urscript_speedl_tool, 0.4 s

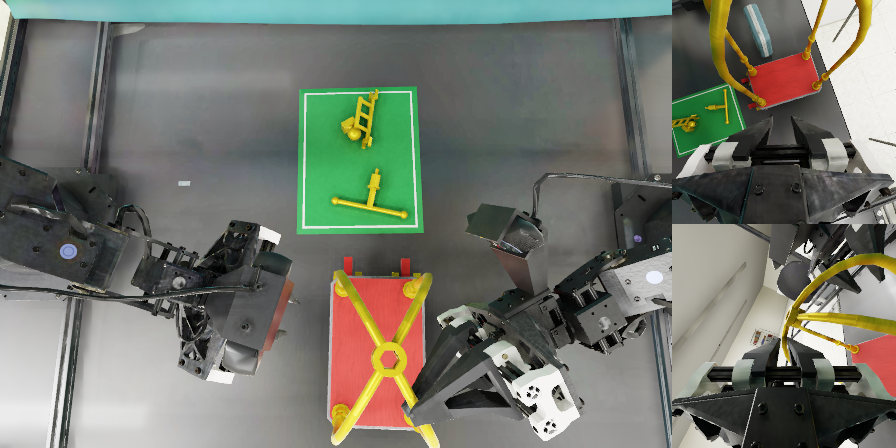R 53 402 -60, -88 0 -48, -19 92 34, 7. L -79 507 18, 56 81 -18, -30 -1 -96, 30. Camera 680, -4 97 23, 100 4 0

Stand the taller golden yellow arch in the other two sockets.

speedl(in_tool([0.001, 0.001, 0.000, -0.02, 0.00, 0.02]), a=5) # right
rq_move(133) # right
speedl(in_tool([0.000, 0.000, 0.000, 0.00, 0.00, 0.00]), a=5) # left
rq_move(135) # left
